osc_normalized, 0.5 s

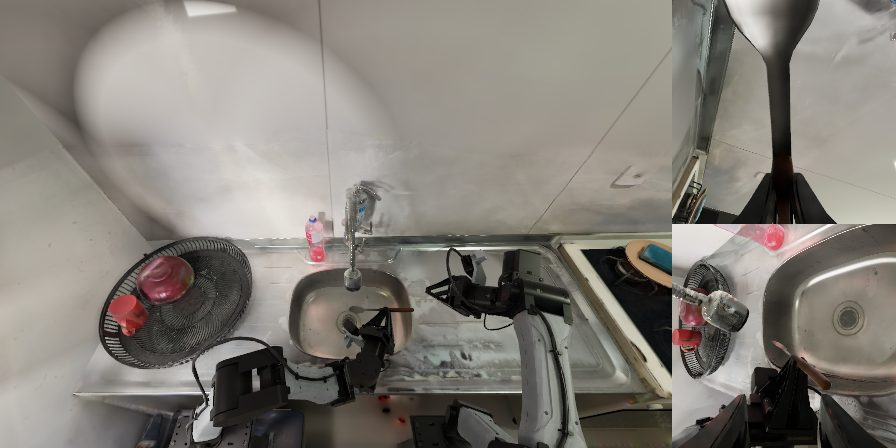R 251 -257 406, 45 66 -60, 0 -67 -74, 37. L 253 -150 287, 92 -39 0, 16 37 91, 11. Camera -59 -40 1013, 66 3 -75, 0 -100 -3

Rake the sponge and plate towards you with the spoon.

[-0.003, 0.011, 0.008, 0.018, 0.007, 0.006, 0.27, -0.023, -0.076, 0.093, -0.164, -0.031, 0.157, 1.00]
